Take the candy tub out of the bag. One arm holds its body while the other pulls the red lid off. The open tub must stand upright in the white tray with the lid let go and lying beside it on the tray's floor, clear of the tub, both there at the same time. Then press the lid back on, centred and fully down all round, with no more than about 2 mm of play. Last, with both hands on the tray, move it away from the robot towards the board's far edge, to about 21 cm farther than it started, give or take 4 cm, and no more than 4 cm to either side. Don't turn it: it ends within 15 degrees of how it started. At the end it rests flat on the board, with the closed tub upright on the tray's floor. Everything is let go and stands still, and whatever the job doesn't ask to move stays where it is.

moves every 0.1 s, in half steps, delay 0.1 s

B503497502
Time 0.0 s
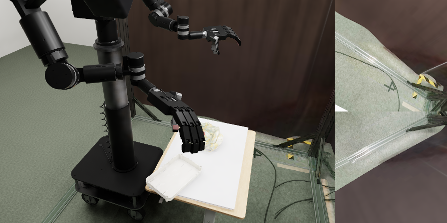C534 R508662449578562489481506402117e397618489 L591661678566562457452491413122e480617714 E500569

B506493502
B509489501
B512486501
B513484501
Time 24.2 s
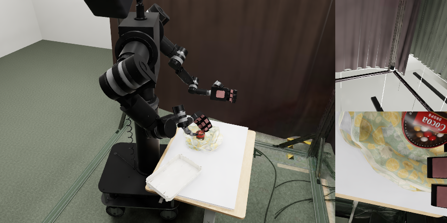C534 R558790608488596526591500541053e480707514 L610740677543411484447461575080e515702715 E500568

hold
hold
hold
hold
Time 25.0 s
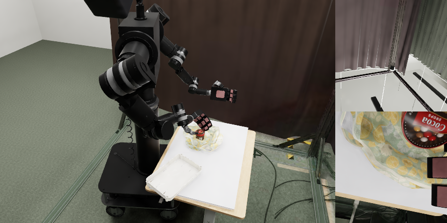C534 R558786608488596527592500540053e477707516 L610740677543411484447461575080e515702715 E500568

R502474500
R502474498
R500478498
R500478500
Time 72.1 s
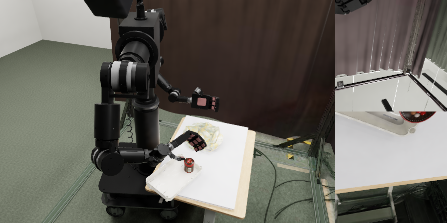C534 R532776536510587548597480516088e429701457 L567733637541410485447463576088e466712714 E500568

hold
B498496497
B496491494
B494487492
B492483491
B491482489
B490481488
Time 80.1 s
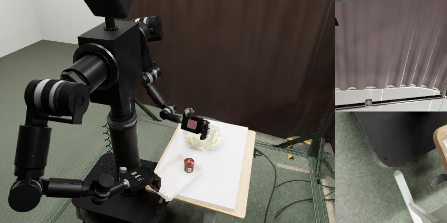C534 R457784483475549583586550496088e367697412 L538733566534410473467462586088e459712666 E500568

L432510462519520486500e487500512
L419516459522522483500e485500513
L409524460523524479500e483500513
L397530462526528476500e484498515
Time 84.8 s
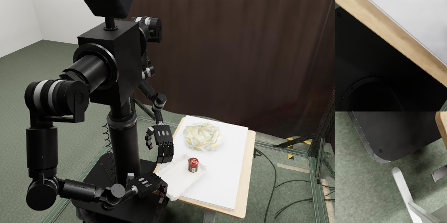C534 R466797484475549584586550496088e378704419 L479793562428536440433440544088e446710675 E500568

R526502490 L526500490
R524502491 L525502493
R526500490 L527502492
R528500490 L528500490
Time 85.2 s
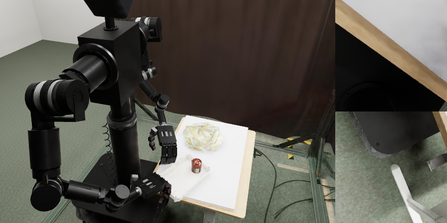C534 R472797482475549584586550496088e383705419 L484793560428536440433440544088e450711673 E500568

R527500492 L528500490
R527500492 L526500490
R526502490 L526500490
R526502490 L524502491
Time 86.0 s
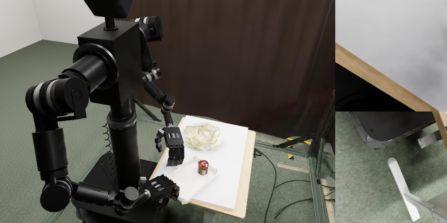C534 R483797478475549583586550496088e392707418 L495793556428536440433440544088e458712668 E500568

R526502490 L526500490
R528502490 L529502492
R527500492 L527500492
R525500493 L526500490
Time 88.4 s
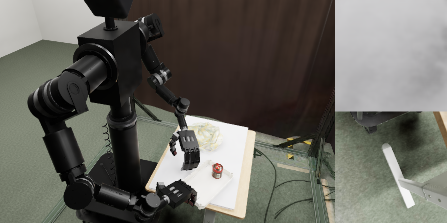C534 R506797470475549583586550496088e415706419 L518793548428536440433441544088e477711656 E500568

R506502498 L506500498
R506502498 L506500498
R504500499 L506502498
R504500499 L503502497
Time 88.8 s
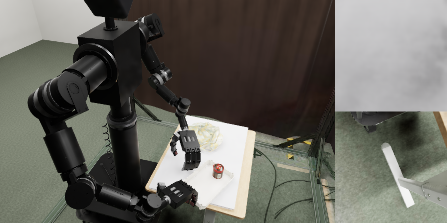C534 R507797470475549583586550496088e416706419 L519792548428536440433441544088e478711655 E500568

R504500499 L504500499
R504502499 L506500498
R504502499 L506500498
R506500498 L506500498
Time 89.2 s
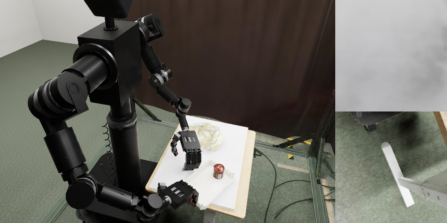C534 R507797469475549583586550496088e417706419 L520793547428536440433441544088e479710655 E500568

R506500498 L506502498
R504500499 L506502498
R502500499
R502502499
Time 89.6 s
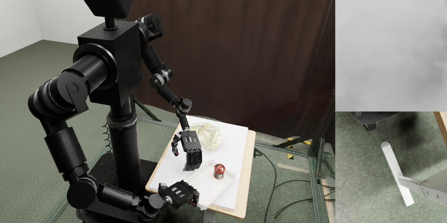C534 R508797469475549583586550496088e418706419 L521793547428536440433441544088e480710654 E500568

hold
hold
hold
R491496492 L492496507
R485492486 L484492515
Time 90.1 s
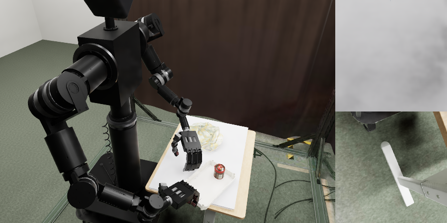C534 R508796469475549583586550496088e418706419 L521792547428536440433441544088e480710654 E500568

R484494482 L482494518
R487494483 L486494515
R490486486 L489486512
R491480490 L490480509
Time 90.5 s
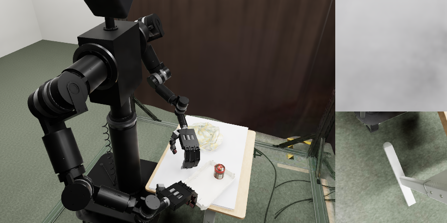C534 R505794466475549584586550496088e414705416 L518790550428536440433440544088e476711659 E500568

R491478490 L490478509
R493484492 L492484509
R493482492 L493484506
R494478493 L493478506
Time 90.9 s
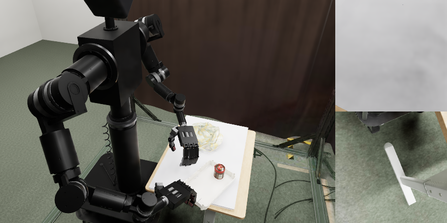C534 R504790464475549584586550496088e410704412 L516786552428536440433440544088e474712663 E500568

R493476492 L493476506
R496482493 L495482506
R499494496 L499494502
hold
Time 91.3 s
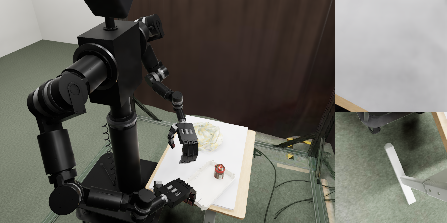C534 R503785463475549583586550496088e407703409 L515781553428536440433441544088e472712666 E500568

hold
hold
hold
hold
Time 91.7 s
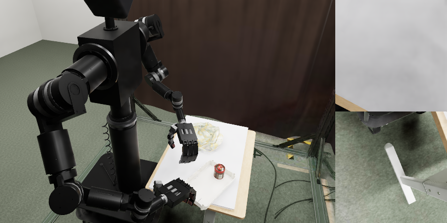C534 R503785463475549583586550496088e407703409 L515781553428536440433441544088e472712666 E500568

hold
hold
hold
hold
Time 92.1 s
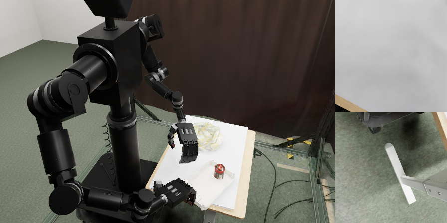C534 R503785463475549583586550496088e407703409 L515781553428536440433441544088e472712666 E500568

hold
hold
hold
hold
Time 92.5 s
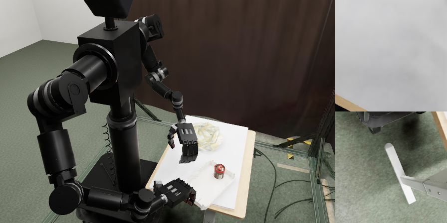C534 R503785463475549583586550496088e407703409 L515781553428536440433441544088e472712666 E500568

done
